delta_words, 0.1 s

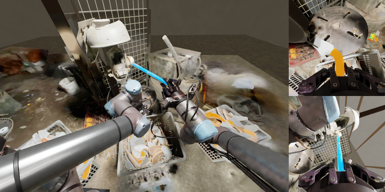R 103 310 433, -34 -6 94, 34 -94 6, 31. L -63 568 426, -1 97 25, 100 2 -3, 35. Camera 1016, -2 69 72, 100 3 0

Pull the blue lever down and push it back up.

R left 3 down 20 away 5 tipaway 4 tipleft 3 open 1 L right 0 tipaway 0 close 35
